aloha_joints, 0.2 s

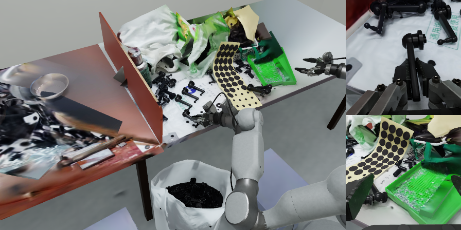R joints -76 51 54 118 44 -34 -13, 546 -346 156, 94 23 -25, 23 -97 -3, 100. L joints 22 -55 21 -101 -81 22 -70, 663 216 36, 81 22 -55, 26 -97 0, 10. Camera 17 812 972, 55 -42 -72, -60 -80 0
[0.376, -0.959, 0.363, -1.755, -1.419, 0.392, -1.223, 0.10, -1.323, 0.887, 0.944, 2.062, 0.766, -0.600, -0.235, 1.00]

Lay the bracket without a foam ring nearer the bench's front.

[0.382, -0.976, 0.376, -1.746, -1.406, 0.381, -1.229, 0.00, -1.323, 0.887, 0.944, 2.062, 0.766, -0.600, -0.235, 1.00]
